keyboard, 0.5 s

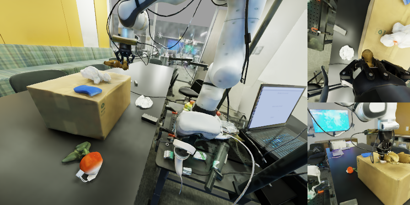R -181 151 727, -1 100 1, -100 -1 -8, 30. Camera 512, 7 49 87, 99 -15 0

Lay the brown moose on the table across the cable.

> d5 r2 w9 x30
